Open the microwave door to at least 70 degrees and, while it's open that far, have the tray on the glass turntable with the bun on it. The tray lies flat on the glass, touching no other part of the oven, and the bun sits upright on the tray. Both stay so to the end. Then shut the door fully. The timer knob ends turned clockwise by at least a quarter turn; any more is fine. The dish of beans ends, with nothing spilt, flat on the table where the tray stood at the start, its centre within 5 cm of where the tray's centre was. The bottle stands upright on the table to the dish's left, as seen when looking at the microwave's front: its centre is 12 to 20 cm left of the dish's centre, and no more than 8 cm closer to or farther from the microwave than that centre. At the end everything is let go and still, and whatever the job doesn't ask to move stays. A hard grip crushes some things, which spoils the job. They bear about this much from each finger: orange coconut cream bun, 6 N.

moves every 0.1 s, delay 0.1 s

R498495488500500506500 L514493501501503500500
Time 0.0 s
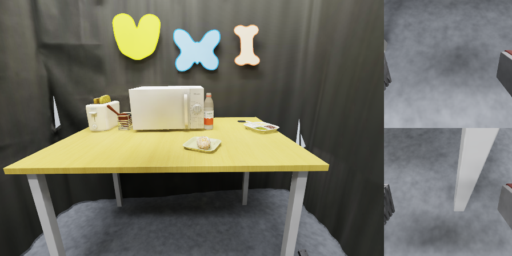C516 R597679385498565576600501502070e603644257 L400696366498567574600502500070e396646239 E500515

R495489476499501512495 L524486500502505501500
R494486466498501516489 L528484500502506501500
R493484461498501519491 L528485500502507500500
R493481454495502521488 L532482501503507500494
R492479448493502523491 L537479502504508500494
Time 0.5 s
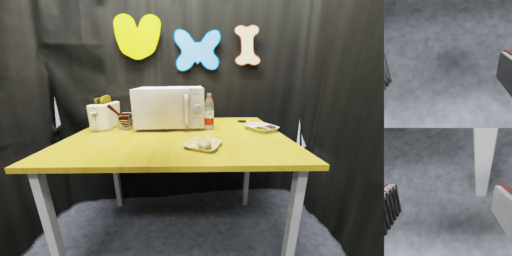C516 R594671369482565574596527500059e607645246 L415687367507564576599501490069e399647240 E500515

R491477446492502524487 L544476502504510500494
R491478445490502524490 L549473502504510500500
R492477446488501523487 L550471502504510500495
R492476445487501522490 L550472502504511499500
R493477447485501520487 L551472503504511499495
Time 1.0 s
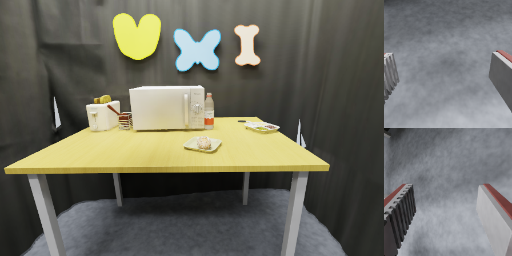C516 R590658339456564563575565487040e611644232 L442672368523558578596501471059e404647244 E500515

R493478447484501519490 L550472503504511499500
R494481459487501514490 L550472503504511499495
R495486468489501511493 L550472503504510498500
R497489476491501508494 L550471504504510498500
R497492480493500506500 L550472503504511498500
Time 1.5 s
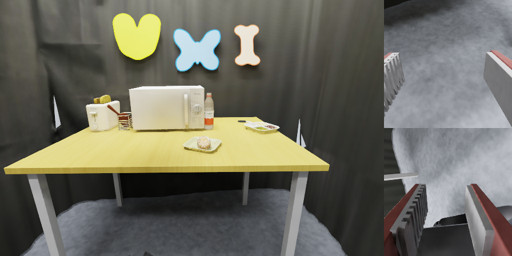C516 R587648316439564548555577468024e616641226 L471655370542550576587500451053e410645255 E500515

R498496490496500504500 L551471503504511498494
L551471504504510498494
L550471504503510497495
L550472504503511497500
L551471504504511497495
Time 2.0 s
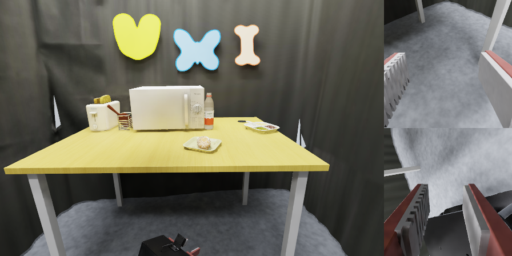C516 R587646312437563544552577464022e617641225 L501639371560543568575500434045e418640269 E500515

L551471504503510497500
L544475504502509498500
L537479504502508498500
L531482503502506498500
L527484503502506498500
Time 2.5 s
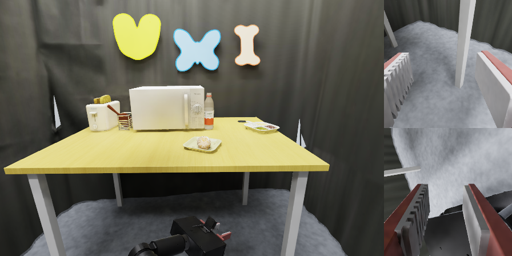C516 R587646312437563544552577464022e617641225 L526625372574536557562500421041e427630283 E500515

L527486503502506498494
L527486504501505498494
L514492503
L501499502
L497504502
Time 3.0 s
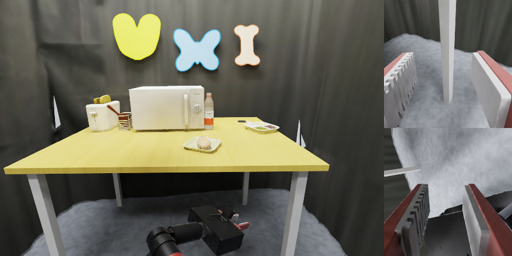C516 R587646312437563544552577464022e617641225 L539617372580532551554499416036e432623290 E500515

L497504502
L497503502
L498503502
L499502501
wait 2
R501500500e511495492
Re531484480
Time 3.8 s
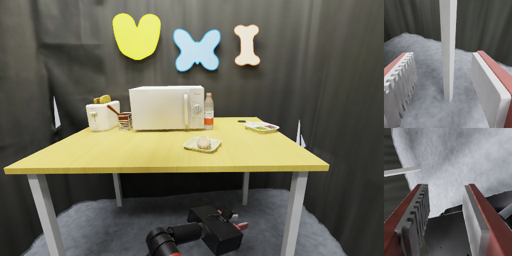C516 R587646312437563545552578464022e618640225 L539618373580532551554499416036e432623290 E500515

R500501499e534481479
Re519489488
R499501498
hold
hold
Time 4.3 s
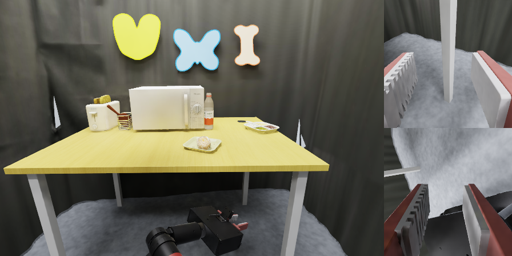C516 R587646312437563545552578464022e625637220 L539618373580532551554499416036e432623290 E500515

hold
hold
hold
R500493500e502492499 L500493500e500493500
R500486500e501485499 L500486500e500486500
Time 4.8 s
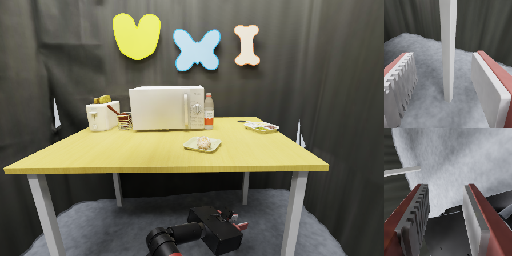C516 R586646312436563545552578464022e627635219 L539618373580532551554499416036e432623290 E500515

R500482500e500482499 L500483500e500482500
R500482500e500482500 L500482500e500482501
R500482500e501482500 L500482500e500483501
R500482500e501482499 L500482500e500483500
R500482500e500482499 L500483500e500483500
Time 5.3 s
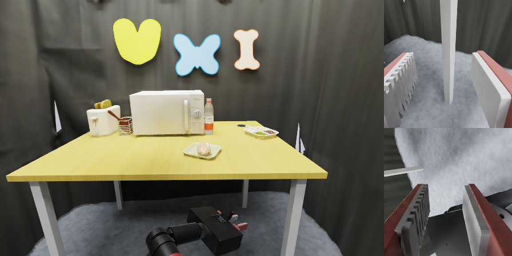C516 R587646312436563544552578464022e628635219 L538618373580532551554499416036e432623290 E500515

R500483500e500482499 L500483500e500482500
R500483500e500482499 L500482500e500482500
R500482500e501482500 L500482500e500482500
R500482500e501483500 L500482500e500483500
R500482500e500483500 L500482500e500483500
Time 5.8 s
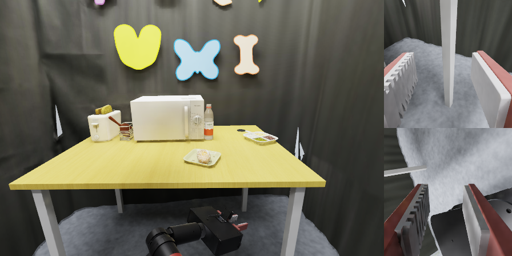C516 R587646312436563544552578464022e628635219 L538618373580532551554499416036e432623290 E500515

R500483500e500482499 L500483500e500482500
R500483500e500482499 L500482500e500482500
R500482499e501482499 L500482499e500482500
R500482500e501482499 L500482500e500482500
R500482500e500482500 L500482500e500482500
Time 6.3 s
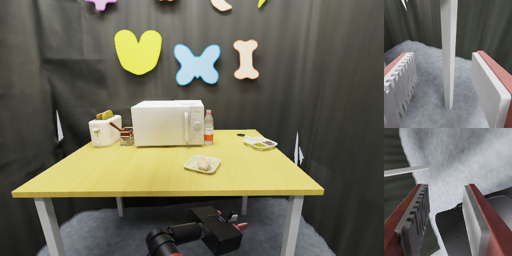C516 R587646312436563544552578464022e628635219 L538618373579532551554500416036e432623290 E500515

R500482500e500482500 L500482500e500482500
R500483500e501482500 L500482500e500482500
R500483500e501482500 L501483500e500483500
R500482500e501482500 L501483500e500482500
R500482500e500482500 L500482500e500482500
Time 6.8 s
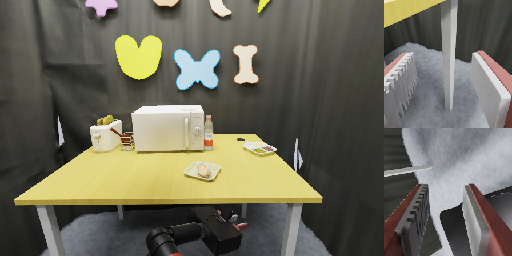C516 R587646312436563544552578464022e628635219 L538618373579532551554500416036e432623290 E500515

R500482500e500482500 L500482500e500483500
R500482500e501482499 L500482500e500483500
R500483500e501482499 L500483500e500483500
R499483500e500482499 L500482499e500483500
R500482500e500482500 L500482500e500482500
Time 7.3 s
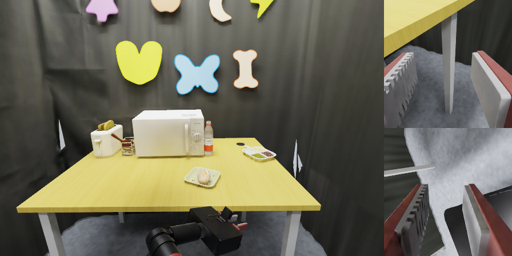C516 R587646312436563544552578464022e628635219 L538618373579532551554500416036e432623290 E500515

R500482500e500482500 L500482500e500482500
R500482500e500482500 L500482500e500482500
R500482500e501482500 L500483500e500483500
R500483500e501482499 L500482500e500483500
R500483500e500482499 L500482500e500482500
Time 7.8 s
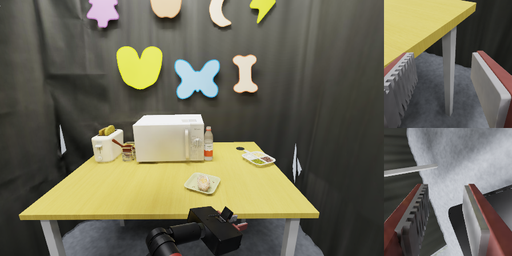C516 R587646312436563544552578464022e628635219 L538618373579532551554500416036e432623290 E500515

R500482500e500482500 L500482500e500482500
R500482500e500482500 L500482500e500482500
R500482500e501482499 L500483500e500483500
R500482500e501482499 L500483500e500483500
R500483500e500482499 L500482500e500482500
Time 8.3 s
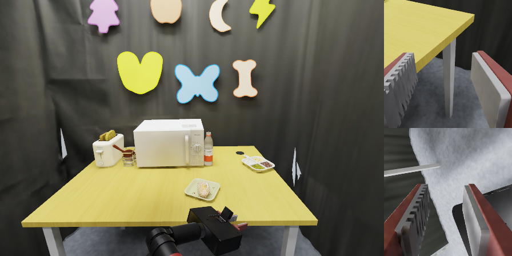C516 R587646312436563544552578464022e628635219 L538618373579532551554500416036e432623290 E500515

R500483500e500482499 L500482500e500482500
R500482500e500483500 L500482500e500483500
R500482500e501483500 L500482500e500483500
R500482500e501482499 L500482500e500482500
R500482500e500482499 L500482500e500482500
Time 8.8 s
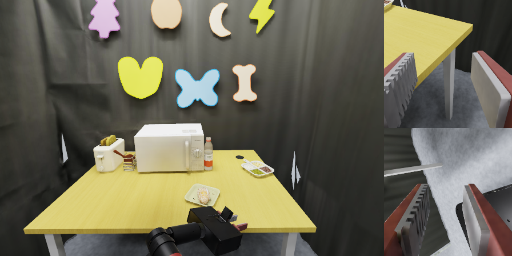C516 R587646312436563544552578464022e628635219 L538618373579532551554500416036e432623290 E500515

R500482500e500482500 L500483500e500482500
R499483500e500482499 L500483500e500483500
R500482500e501482499 L500482500e500482500
R500482500e501482500 L500482500e500482500
R500483500e500482500 L500482500e500482500
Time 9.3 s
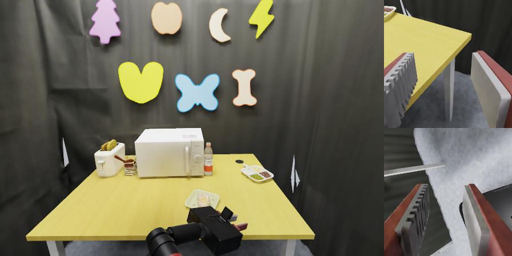C516 R587646312436563544552578464022e628635219 L538618373579532551554500416036e432623290 E500515

R500483500e500482499 L500482500e500482500
R500482500e501482500 L500483500e500483500
R500482500e501483500 L500482500e500483500
R500488500e500488500 L500488500e500488500
R500495500e500495499 L500495500e500495500
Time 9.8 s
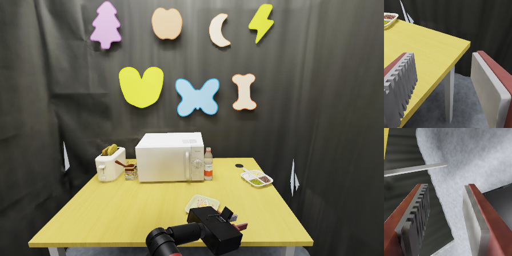C516 R587646312436563544552578464022e628635219 L538618373579532551554500416036e432624290 E499516

Re500498499 Le500498500
Re499498499 Le500498500
Re499498499 Le500498500
Re499498498 Le500498500
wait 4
E400639
E400639
E445593
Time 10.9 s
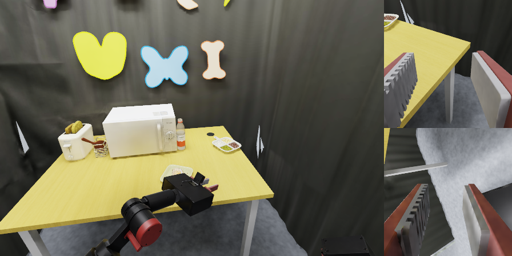C532 R567642327428563528559578477022e629631247 L506614375565532569573500431036e422619269 E490526

E487525
hold
hold
B505501502
B510502503
B515503503
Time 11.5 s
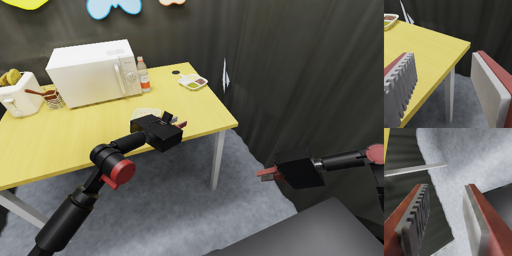C544 R556639333425563519561578484022e627628261 L489611373556532576580500440036e418616258 E480543

B518504503
B518504504
B518504504
B518503504
B518503504
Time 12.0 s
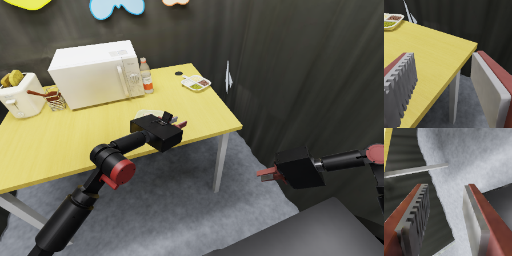C544 R556639333425563519561578484022e627628260 L489611373556532576580500440036e418616258 E480543

B518504504
B518504504
B518504504
B518504504
B519504504
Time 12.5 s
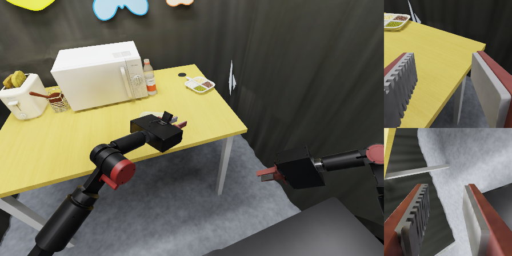C544 R556639333425563519561578484022e627628260 L489611373556532576580500440036e418616258 E480543

B519504504
B519504503
B518503503
B518503504
B518504504
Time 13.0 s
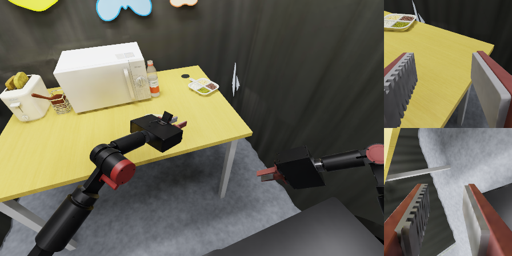C544 R556639333425563519561578484022e627628260 L489611373556532576580500440036e418616258 E480543

B518504504
B518504504
B518504504
B518504504
B518504504
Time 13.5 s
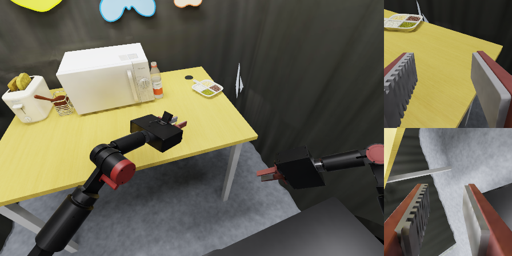C544 R556639333425563519561578484022e627628260 L489611373556532576580500440036e418616258 E480543

B518504504
B518503504
B519503504
B519503504
B519504504
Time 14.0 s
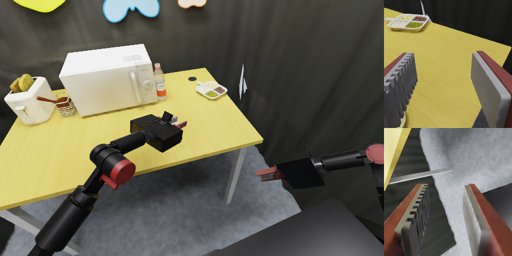C544 R556639333425563519561578484022e627628260 L489611373556532576580500440036e418616258 E480543

B518504504
B518504504
B518504504
B518504503
B518504503
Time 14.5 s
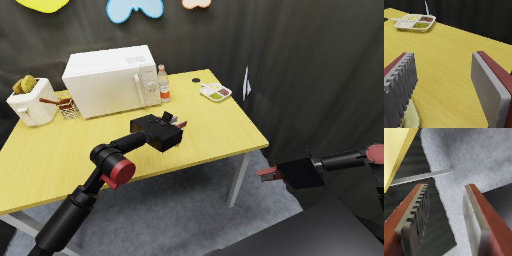C544 R556639333425563519561578484022e627628260 L489611373556532576580500440036e418616258 E480543

B518504504
B518504504
B518504504
B518504504
B519503504
